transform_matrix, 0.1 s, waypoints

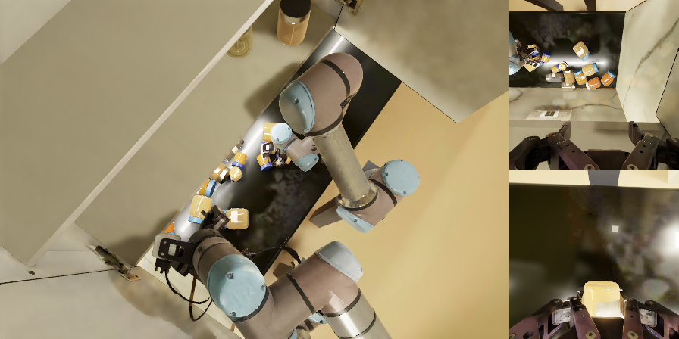R 354 -193 25, -13 -10 -99, -10 99 -9, 53. L 374 271 668, 51 -3 -86, 3 100 -1, 88. Camera 233 227 1420, 14 -20 -97, -81 -59 0
right matrix: -0.986 -0.099 -0.135 0.354 -0.086 0.991 -0.098 -0.193 0.143 -0.085 -0.986 0.025; gripper: 0.053
left matrix: -0.859 0.029 0.511 0.374 0.018 1.000 -0.025 0.271 -0.511 -0.012 -0.859 0.668; gripper: 0.088

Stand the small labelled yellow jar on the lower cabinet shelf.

right matrix: -0.986 -0.098 -0.135 0.351 -0.085 0.991 -0.099 -0.191 0.143 -0.086 -0.986 0.043; gripper: 0.013
